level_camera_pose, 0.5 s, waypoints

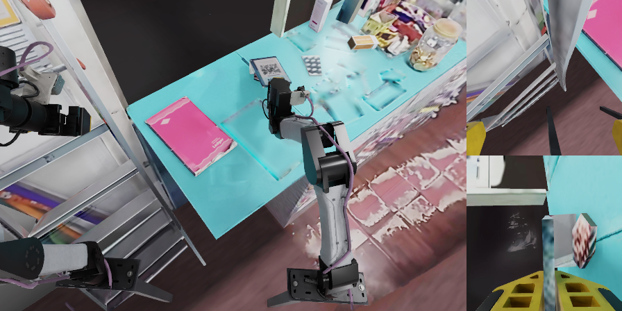R 174 728 722, 12 23 97, 4 97 -23, 6. L -379 527 384, 3 89 46, 100 -2 -3, 94. Camera 827, 2 86 50, 100 -2 0
R544682431512523597504597477006 L405632346503589546600498497094

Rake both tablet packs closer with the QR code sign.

R544683409522531593504594467000
